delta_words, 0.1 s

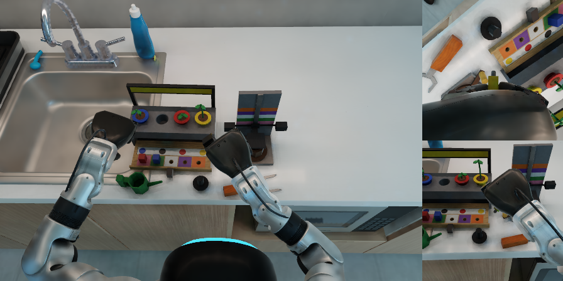R 17 634 346, -11 90 41, -79 -33 51, 14, tips -42 75 119, -37 96 115, -61 44 48. L -227 626 357, -1 100 0, 47 0 88, 30, tips 39 68 123, 41 106 117, 60 45 47. Camera 722, -2 86 51, 100 2 0

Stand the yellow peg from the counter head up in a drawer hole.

R left 18 down 1 away 9 tipaway 7 ccw 8 tipright 4 close 14t500500500i500500500 L right 0 close 3t500500500i500501500
